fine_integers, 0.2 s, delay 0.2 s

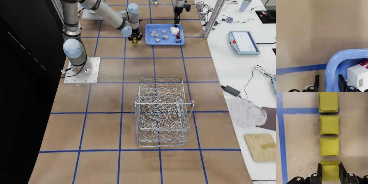R 398 -99 28, 1 0 -100, 100 1 1, 30. L 774 123 24, -1 -26 -97, -2 -96 26, 35. Camera 430 -1127 988, 0 49 -87, 100 0 -1
39847,-9859,2778,22096,22239,108,3044,77397,12309,2433,28763,-251,-157,3464

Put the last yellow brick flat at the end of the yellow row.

39755,-9856,1686,22133,22277,24,5987,77519,13142,5516,28763,-254,-141,5973
